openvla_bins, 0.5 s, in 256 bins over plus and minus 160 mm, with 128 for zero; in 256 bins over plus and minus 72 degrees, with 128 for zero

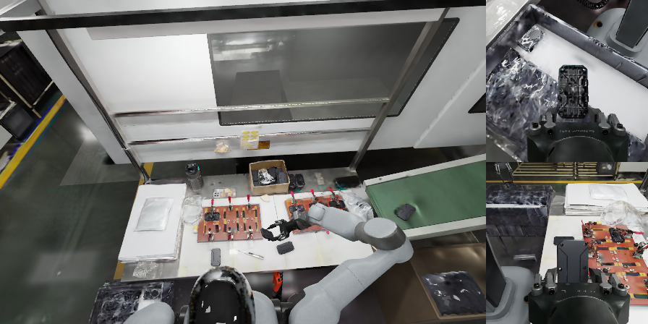R 134 380 1181, -74 46 49, -6 -77 63, 57. L -632 851 1014, 31 43 85, 60 61 -52, 56. Camera 1649, -3 -64 -77

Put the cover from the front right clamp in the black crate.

128 128 128 128 128 128 99 98 206 168 128 127 127 99
